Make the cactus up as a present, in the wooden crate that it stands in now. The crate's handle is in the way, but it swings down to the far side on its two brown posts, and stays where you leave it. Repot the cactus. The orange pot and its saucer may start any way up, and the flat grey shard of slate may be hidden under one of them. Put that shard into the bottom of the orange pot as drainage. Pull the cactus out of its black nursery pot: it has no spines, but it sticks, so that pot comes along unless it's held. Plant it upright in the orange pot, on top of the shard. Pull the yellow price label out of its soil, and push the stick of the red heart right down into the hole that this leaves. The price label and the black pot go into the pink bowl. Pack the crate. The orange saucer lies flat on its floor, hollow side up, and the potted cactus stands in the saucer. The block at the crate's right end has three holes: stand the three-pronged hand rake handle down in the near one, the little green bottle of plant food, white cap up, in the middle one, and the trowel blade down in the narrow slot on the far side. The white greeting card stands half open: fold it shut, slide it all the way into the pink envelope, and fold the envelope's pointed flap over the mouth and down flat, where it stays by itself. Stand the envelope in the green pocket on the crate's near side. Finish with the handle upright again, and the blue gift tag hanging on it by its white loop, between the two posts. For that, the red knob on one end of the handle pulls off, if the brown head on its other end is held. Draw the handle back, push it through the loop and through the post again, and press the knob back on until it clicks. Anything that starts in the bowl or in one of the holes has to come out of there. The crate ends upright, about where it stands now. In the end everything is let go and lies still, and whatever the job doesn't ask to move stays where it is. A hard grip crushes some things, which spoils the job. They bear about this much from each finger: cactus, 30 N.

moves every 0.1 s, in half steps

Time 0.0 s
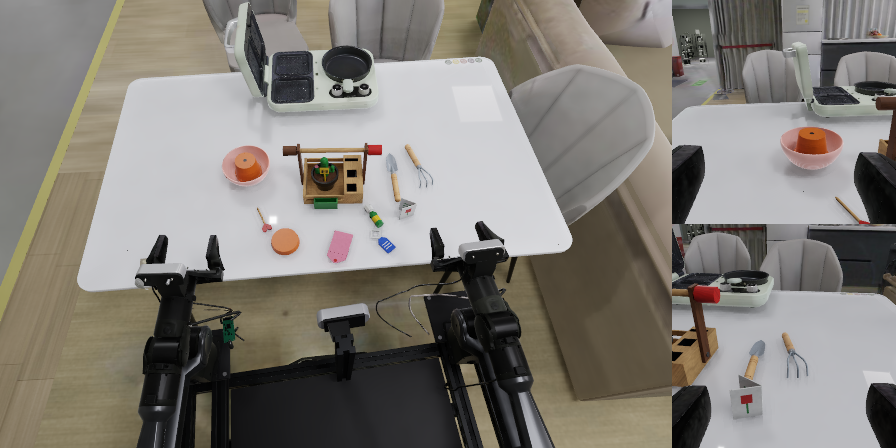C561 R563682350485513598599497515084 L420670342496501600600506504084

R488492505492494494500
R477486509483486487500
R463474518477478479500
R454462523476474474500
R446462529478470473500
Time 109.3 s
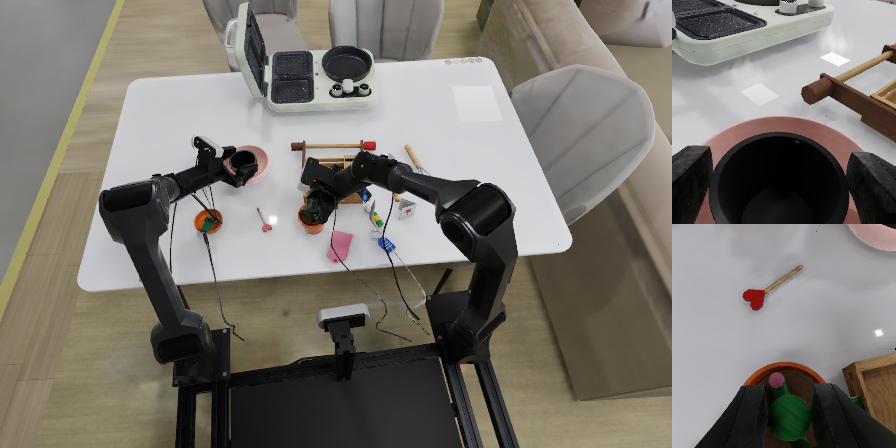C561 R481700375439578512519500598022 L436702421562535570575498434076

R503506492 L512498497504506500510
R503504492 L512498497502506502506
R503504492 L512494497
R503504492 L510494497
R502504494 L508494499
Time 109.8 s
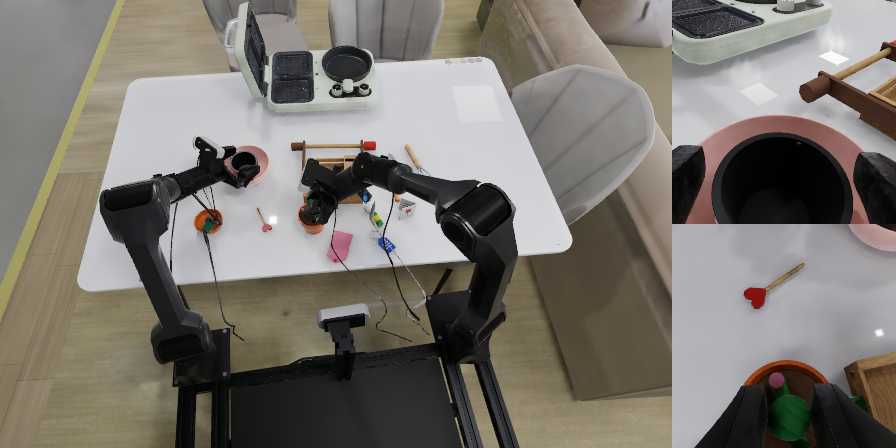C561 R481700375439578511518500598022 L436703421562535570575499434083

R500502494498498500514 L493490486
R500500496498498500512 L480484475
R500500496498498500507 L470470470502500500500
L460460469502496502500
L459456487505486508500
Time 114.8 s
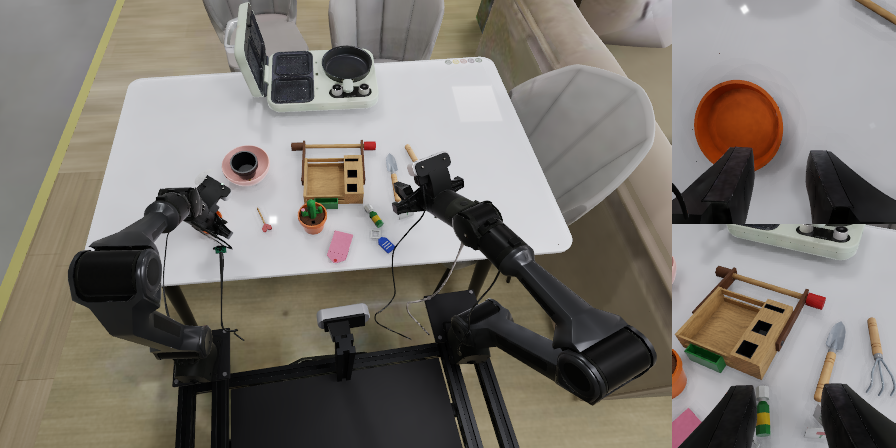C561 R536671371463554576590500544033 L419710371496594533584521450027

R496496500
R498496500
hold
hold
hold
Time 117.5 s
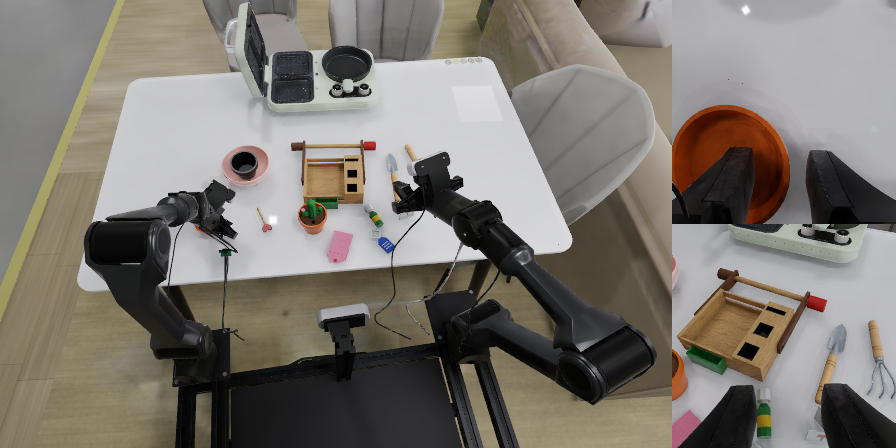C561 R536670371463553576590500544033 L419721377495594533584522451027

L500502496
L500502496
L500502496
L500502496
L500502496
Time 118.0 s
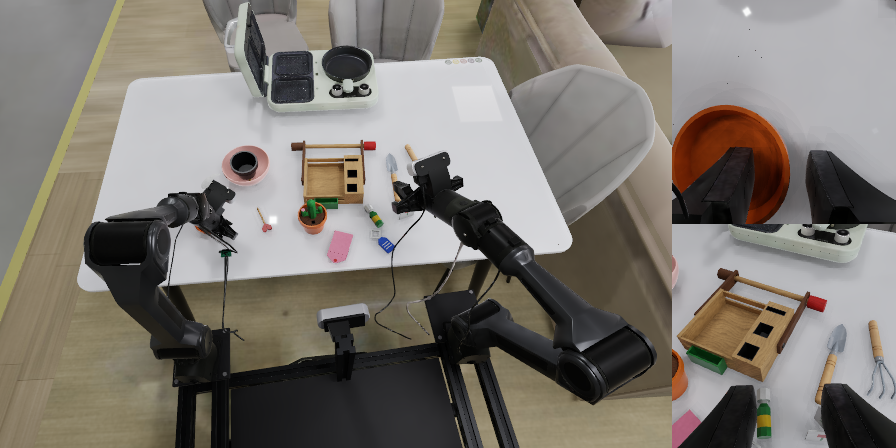C561 R536670371463553576590500544033 L419721377495594534584522451027

L500502496
L500502496
L500502496498500502474
L500502496498500500474
L500500500500498500489
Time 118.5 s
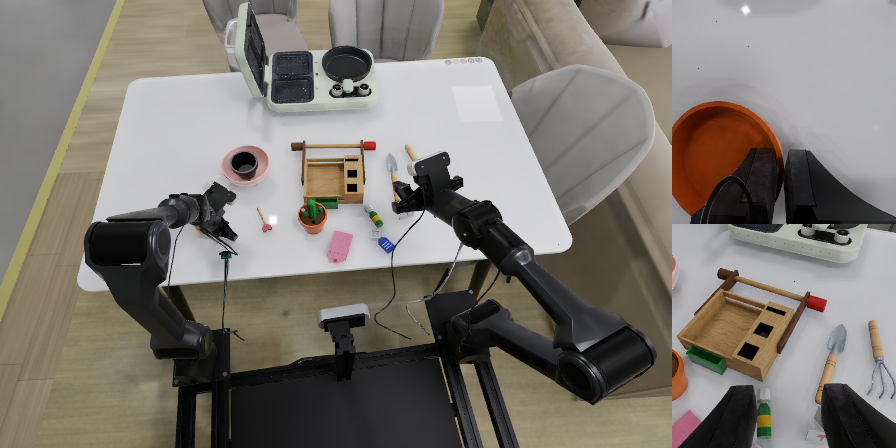C561 R536670371463553576590500544033 L419722376495594533584522450003

hold
hold
hold
L500480502
L500462502
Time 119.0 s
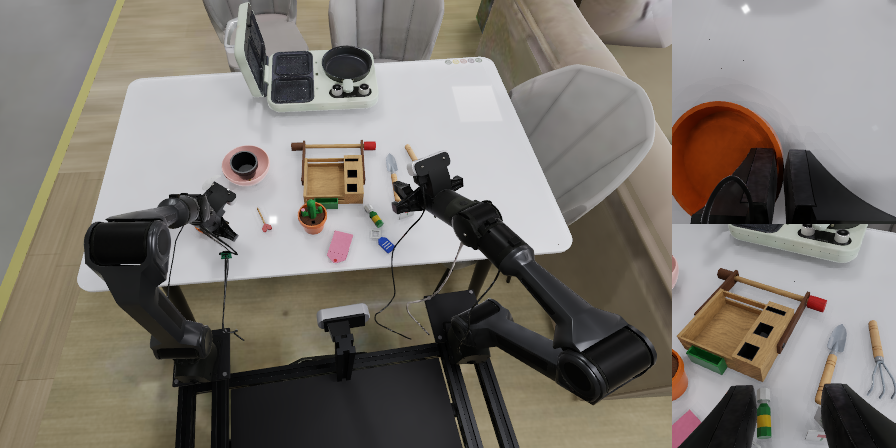C561 R536670371463553576590500544033 L419721375495594532584521450003

L514434507500502500499
L525410518504506500498
L552396529504512500499
L570392534504516500499
L580414535504516500499
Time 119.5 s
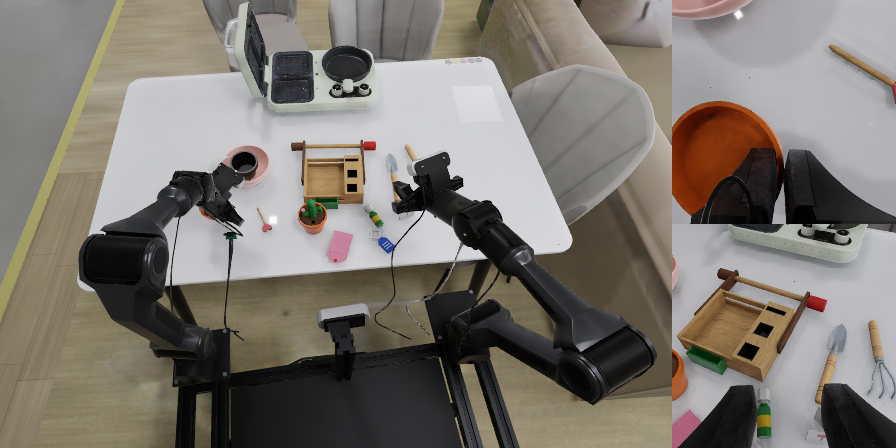C561 R536670371463553576590500544033 L428706379497595532581521445003

L580438535504516500499
L578454533504514500499
L551470525502510500499
L553476525502510500499
L562476530504512500499
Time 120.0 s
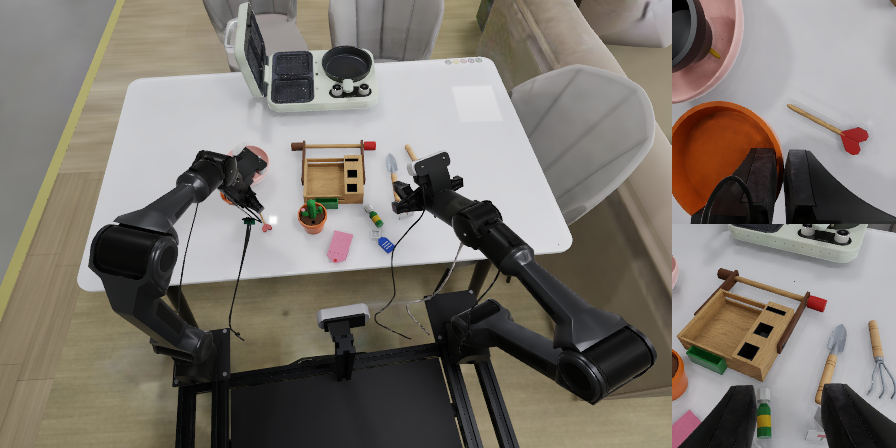C561 R536670371463553576590500544033 L442700384500595532576520438003

L576472537504514500499
L558474530504512500499
L558472528504512500499
L564470530504512500499
L578466535506514500499
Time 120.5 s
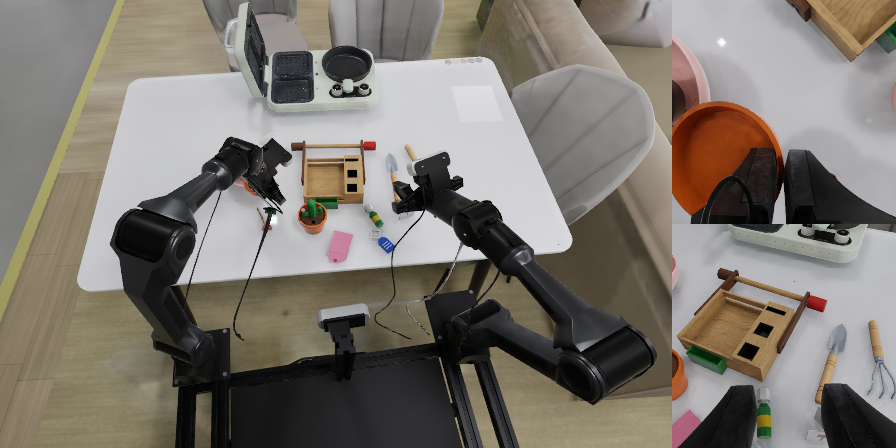C561 R536670371463553576590500544033 L456699390503595531570520432003

L558468528506512500499
L558468528506512500499
L564464530506514500499
L576460535506516498499
L556462526506512498499
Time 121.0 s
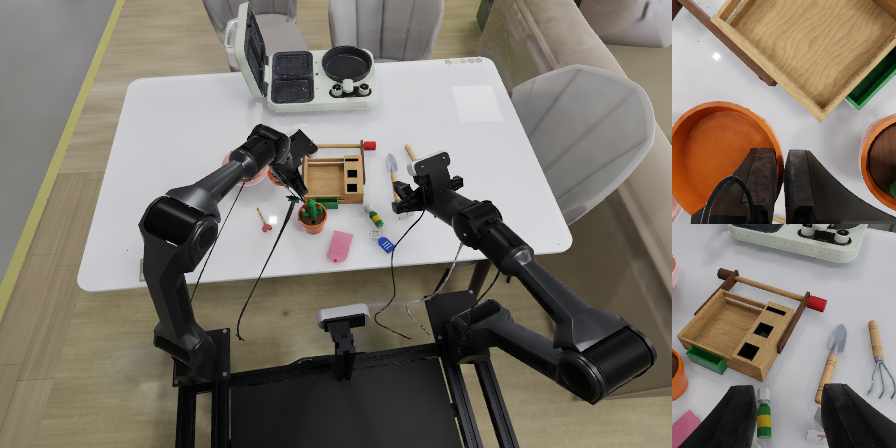C561 R536670371463553576590500544033 L470698396505595530564520426003

L557462524506512498499
L564460526506514498499
L570456529508514499499
L572468529508516497499
L564480526508514497499
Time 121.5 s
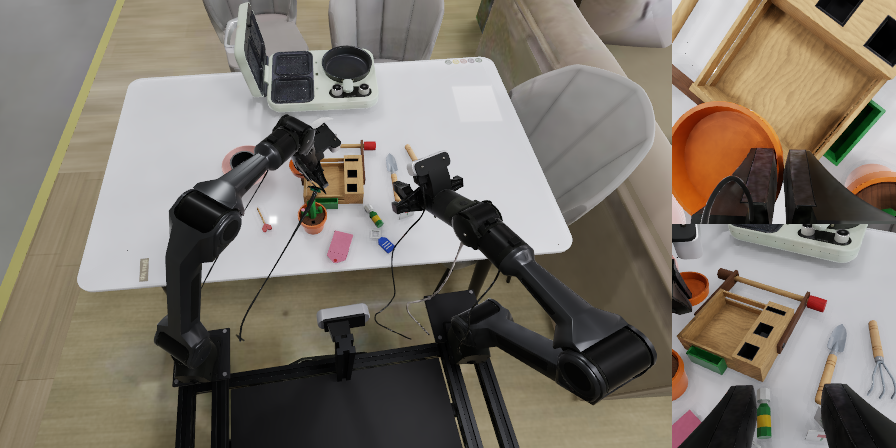C561 R536670371463553576590500544033 L484698402507595530558520421003

L557484524508512497499
L541478517508510497499
L531474514508508497499
L527472512508506497499
L525470512508506495499
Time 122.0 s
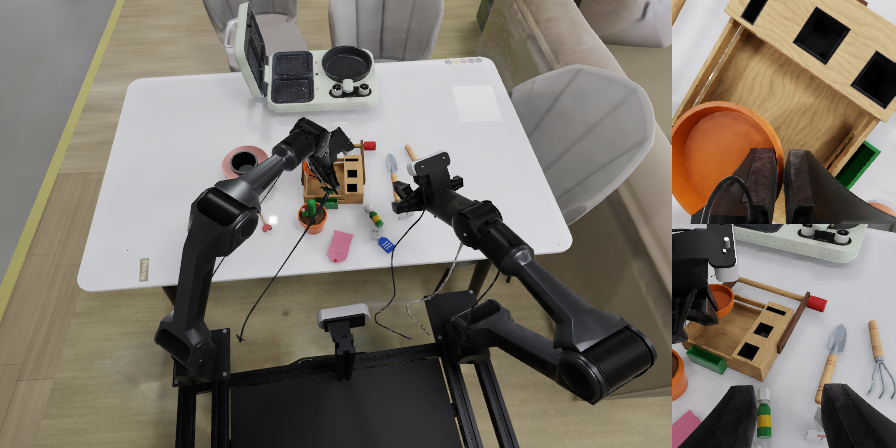C561 R536670371463553576590500544033 L491705404508596528554520418003

L521468509510506495499
L519464509510506495499
L521460511510506493499
L521458513512506493499
L521458513512504493499
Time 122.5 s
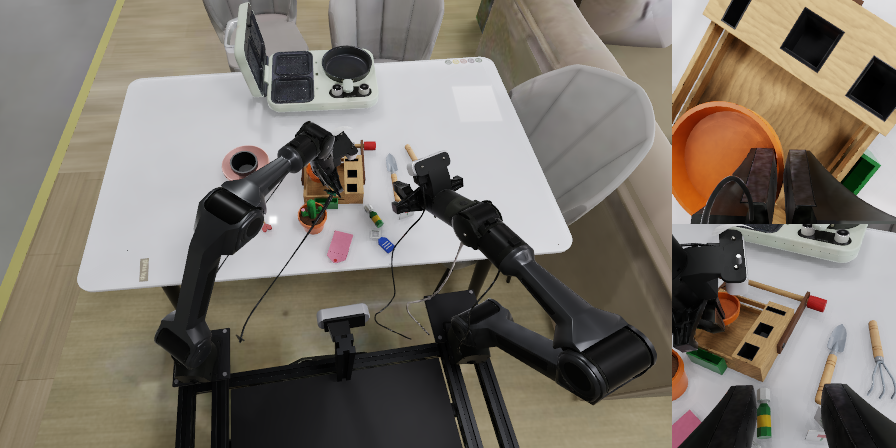C561 R536670371463553576590500544033 L493709405507596527552519417003

L521456513512504493499
L519452513513504491499
L515446513513504491499
L513444513512502493499
L513444511512502493499
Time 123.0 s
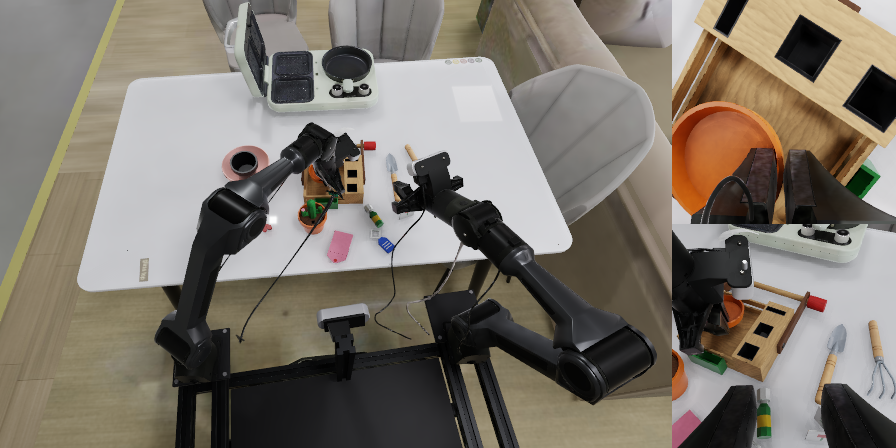C561 R536670371463553576590500544033 L494710405507596527551520417003

L511444509512502493499
L509446509512502493499
L507450508510502493499
L506460506508502495499
L504476504506502496499
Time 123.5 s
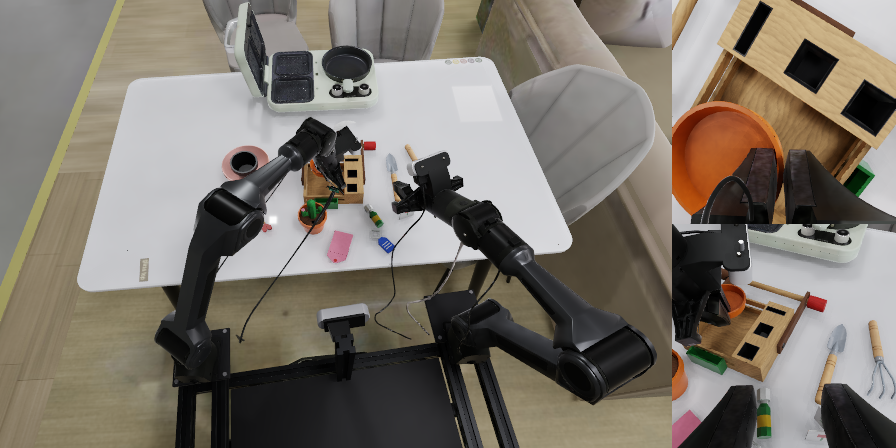C561 R536670371463553576590500544033 L495703406510595531551522417003

L502492502
hold
hold
hold
hold
hold
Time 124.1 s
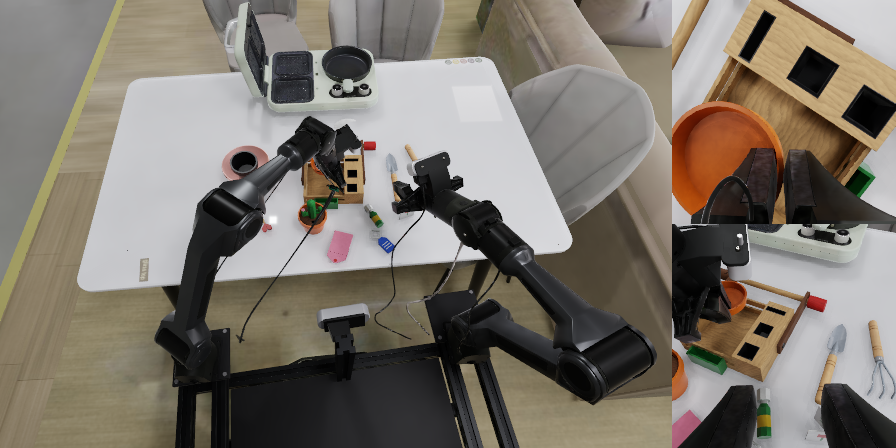C561 R536670371463553576590500544033 L496702407511594532551522417003

hold
hold
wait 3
L500510500
L502522500
L502532502
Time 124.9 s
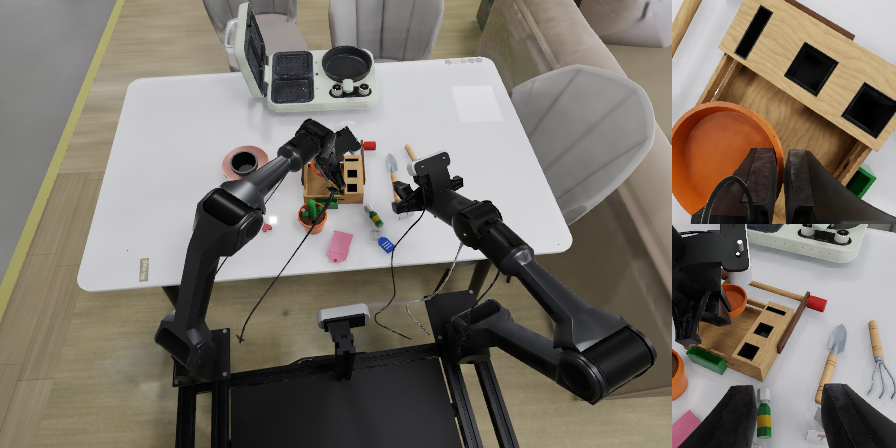C561 R536670371463553576590500544033 L496704406511594532551522417003

L502540502
L502546502
L502552502
L502552502
L502550502
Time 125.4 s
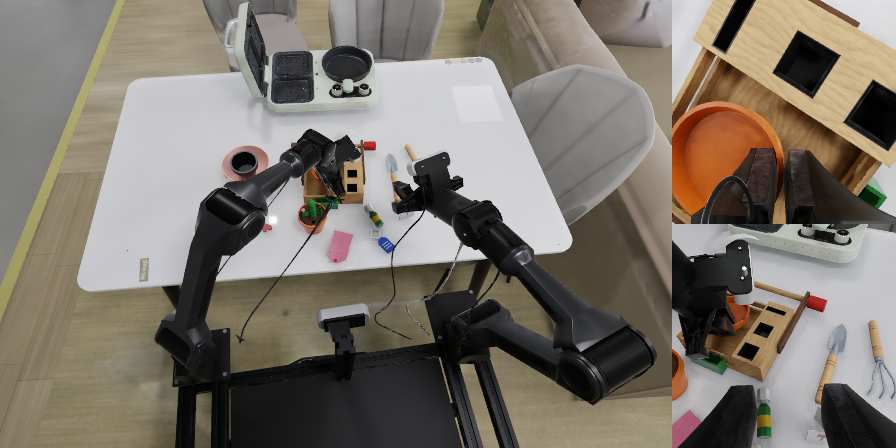C561 R536670371463553576590500544033 L496711406512594532551522417003

L502542500
L500538500
L500528500
L500522502
L500514500
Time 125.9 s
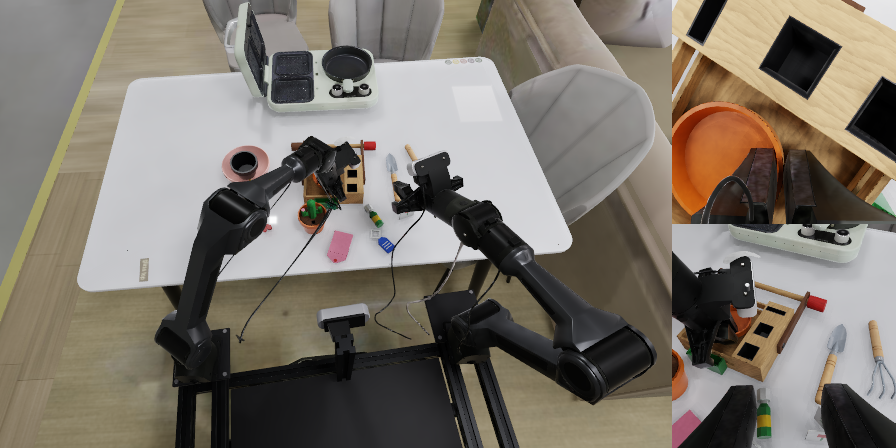C561 R536670371463553576590500544033 L496717406512594532551522417003

L500512500
L498510500500498500515
L498510500500498500515
L498510500500498500509
L498506500
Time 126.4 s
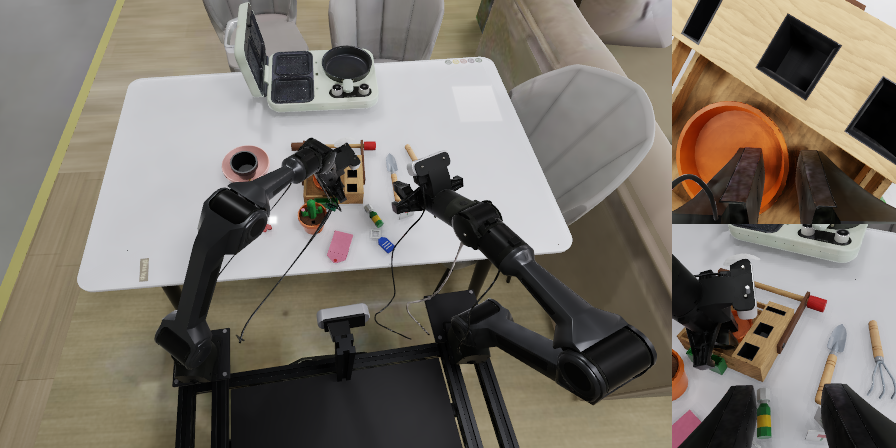C561 R536670371463553576590500544033 L496718406512594533551522417016

L498504500
L498504500
L496488494
L495472490
L489444477500496500500
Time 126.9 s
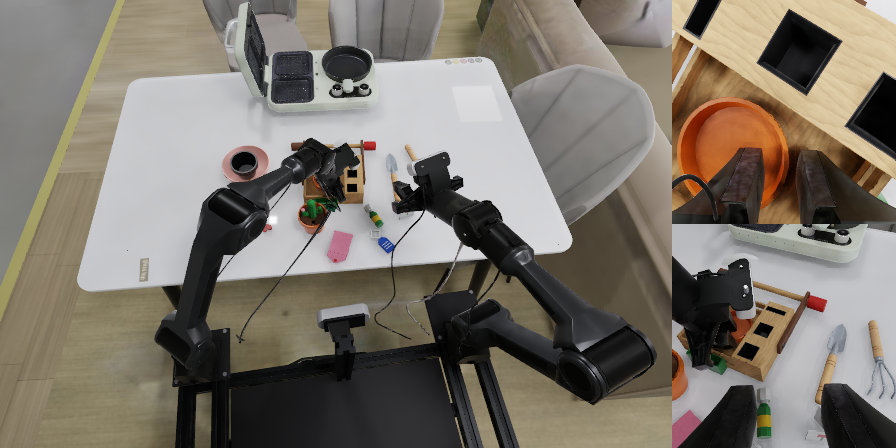C561 R536670371463553576590500544033 L496717406512594533552522417016

L486422469500490498500
L481402455500478494500
L477390446501468492500
L474384440501460490540
L472382438501456490540
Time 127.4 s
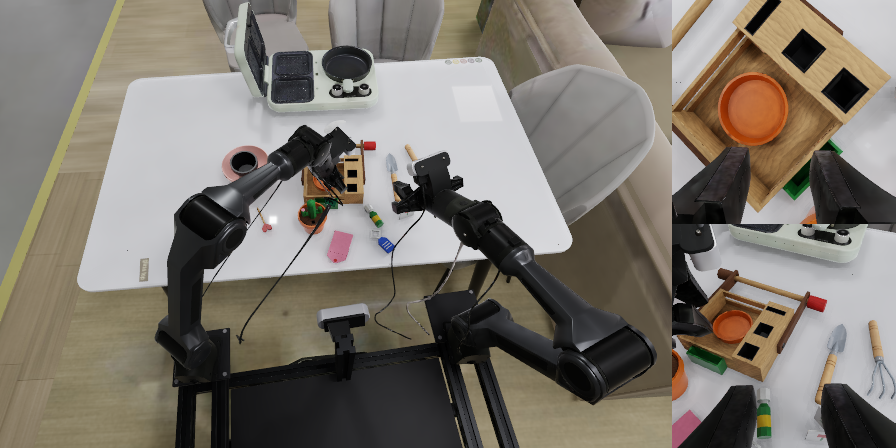C561 R536670371463553576590500544033 L492694398511592538568521429041

L468394438501456490540
L468408438501456490533
L469456444501458490520
L471498450499462490507
L473544454499466488500
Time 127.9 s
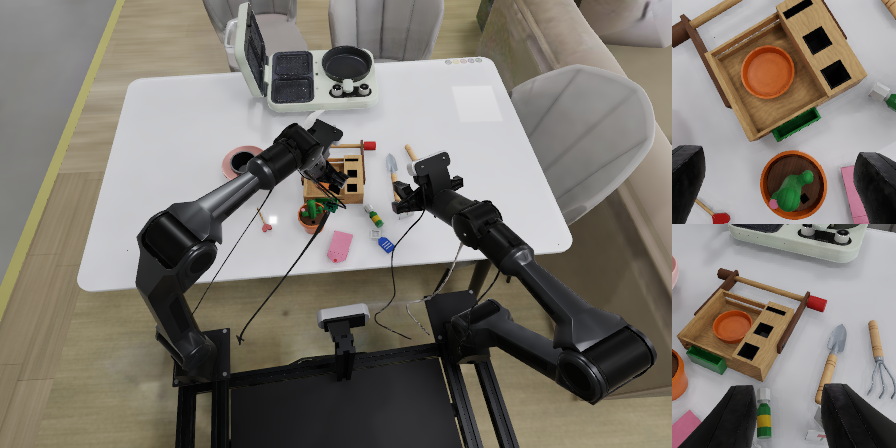C561 R536670371463553576590500544033 L486679385508590542587514453083

L478568463503468486500
L487558477505478490500
L491556479505480490500
L491554481505482490500
L491554479505480490500
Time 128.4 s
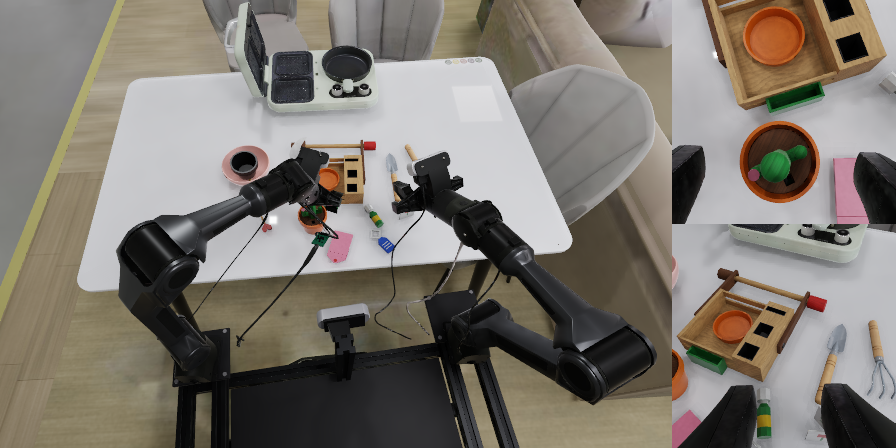C561 R536670371463553576590500544033 L482690378509588546595506470083

L491548485502484494500
L493540488502488496500
L495536492502492498500
L495532492502494500500
L494530494500494502500
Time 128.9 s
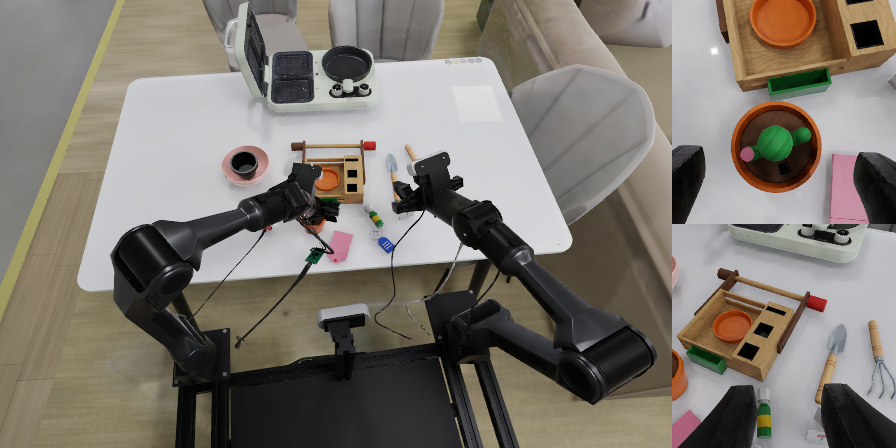C561 R536670371463553576590500544033 L481696374509587548598501480083

L494528494500496502500
L494528494500496502500
L494528494
L494528496500498504500
L494524500
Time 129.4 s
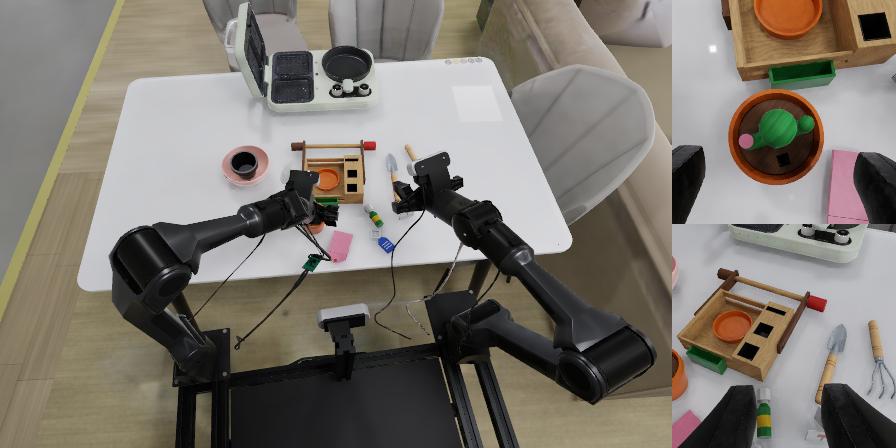C561 R536670371463553576590500544033 L480698373510586549599498484083

L494518502
L496516502500502506500
L496516502499502508500
L494516502499502508500
L494516502499502508500
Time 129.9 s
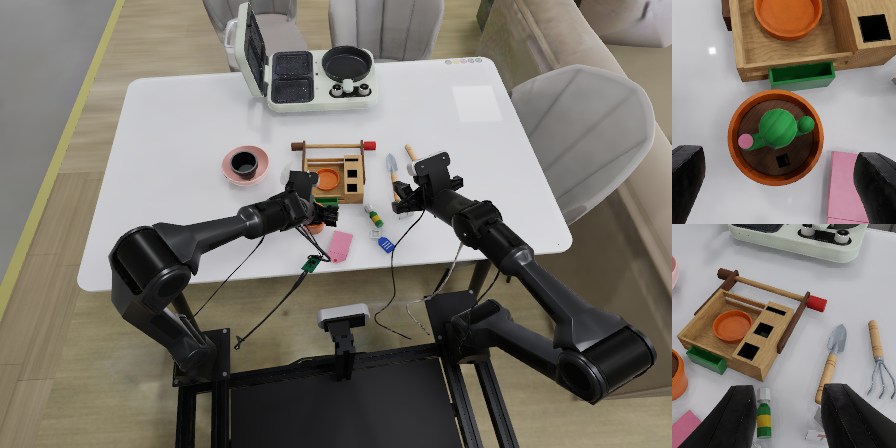C561 R536670371463553576590500544033 L480698373510586550599498484083

L494516502497502508500
L496514500498500506500
L496512500
L496506500
hold
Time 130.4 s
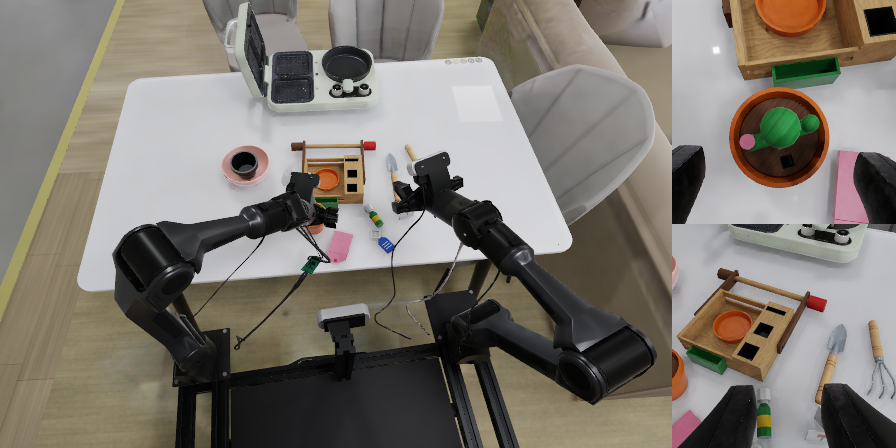C561 R536670371463553576590500544033 L480700373509586550599500483083

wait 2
L501518510
L503536522
L506544528
L508542533
L508532531
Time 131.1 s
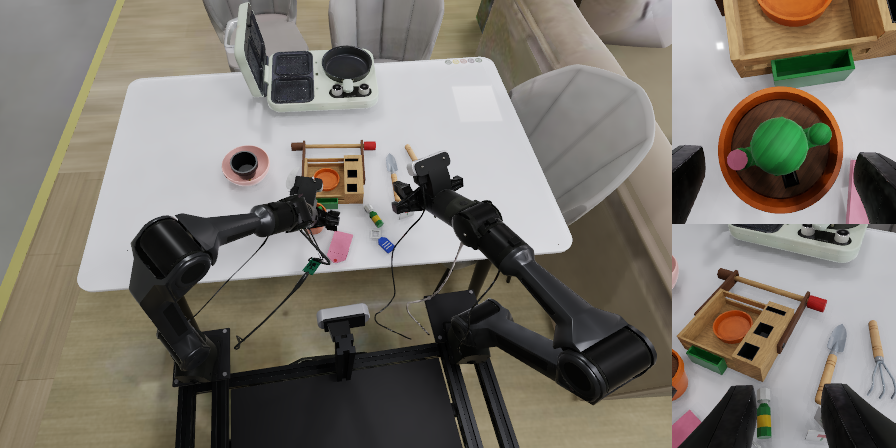C561 R536670371463553576590500544033 L480709376506587548598502483083

L506524528
L505510520
L505498516502498494500
L505492512502498494500
L505488510502498494500
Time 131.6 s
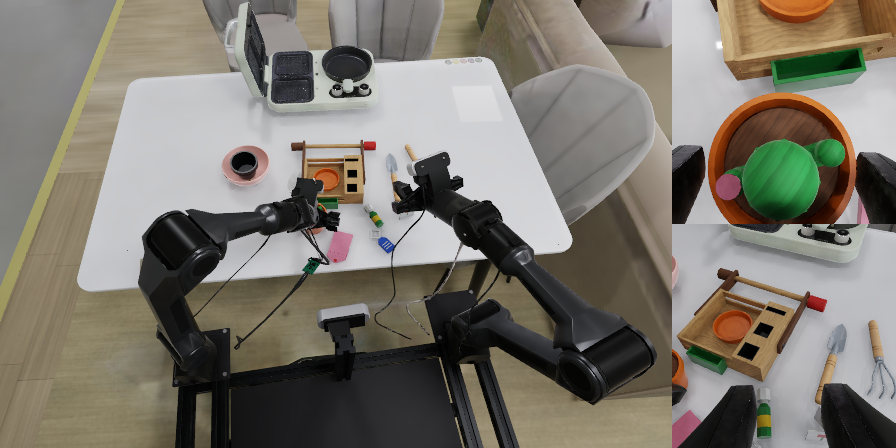C561 R536670371463553576590500544033 L480712377506588548598503483083

L505488510502498494500
L505488510504498494500
L503490508502498496480
L502492504502500496480
L502494502502500498490
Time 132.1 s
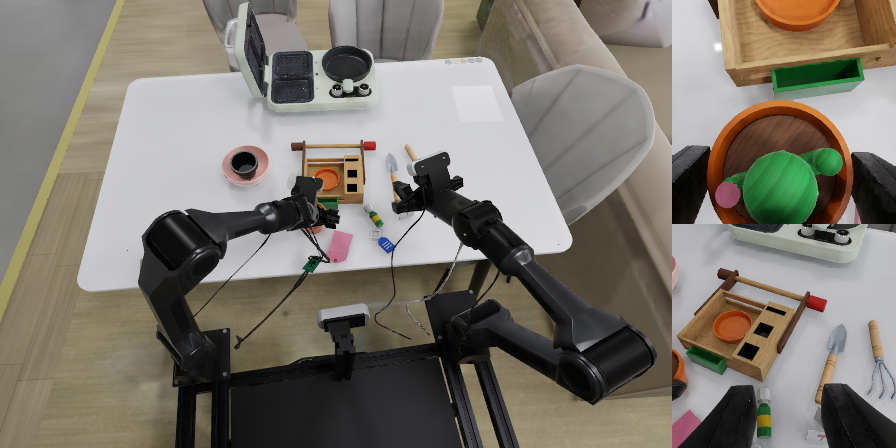C561 R536670371463553576590500544033 L480712379507587549599501484075

L502496502500500498490
L502496500500500500490
L500478500
L500462502
L496446504498506502490
L490436507496512502490
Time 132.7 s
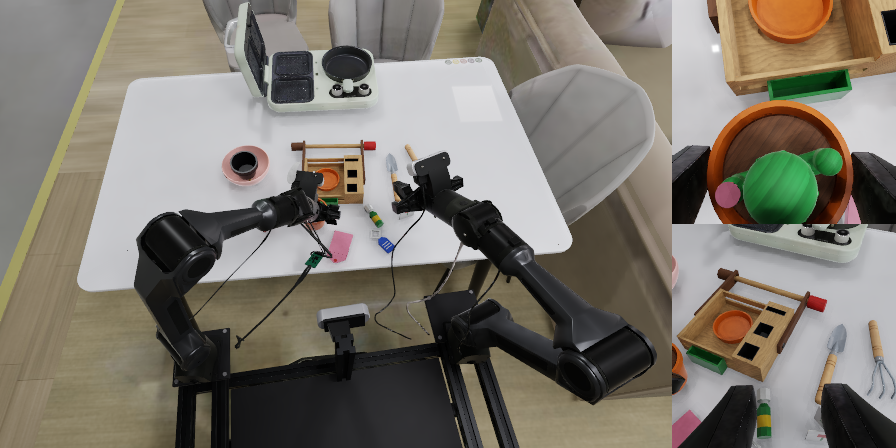C561 R536670371463553576590500544033 L481706379509587548598500482075

L483434515492522503490
L481432519488530505490
L481430521484538505490
L485428521484542503490
L490432523486544501490
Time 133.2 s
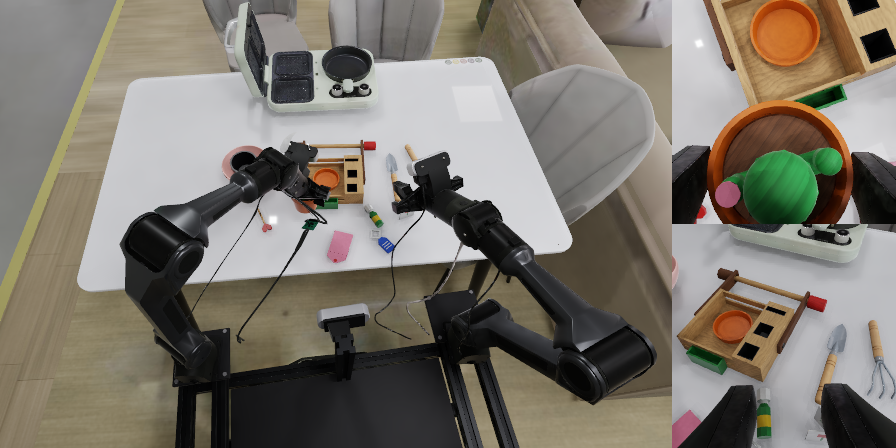C561 R536670371463553576590500544033 L477693385515592537592501461075

L498440524486546499490
L514466535492546497490
L527486542496548496490
L539502551503548492490
L545506555507546490490
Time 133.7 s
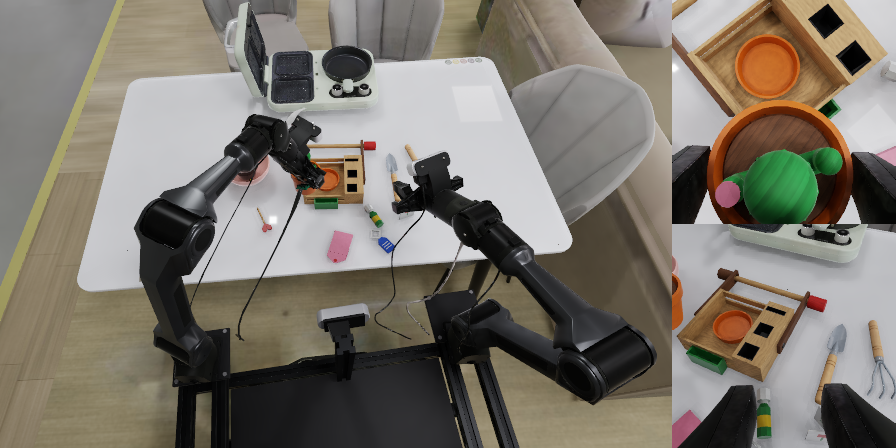C561 R536670371463553576590500544033 L480689395525593528574500433075

L548506557509546489490
L549500555509544487490
L540494537507532486490
L536488528507526486490
L537484524505524486490
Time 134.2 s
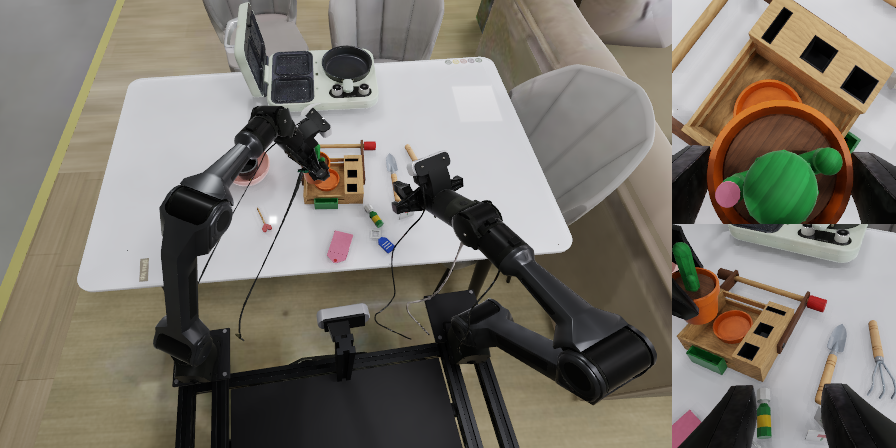C561 R536670371463553576590500544033 L487694406534591524555502416075

L537480524505524486490
L533478520505520486490
L528476508503512486490
L528472504503510486490
L528470504501510486490
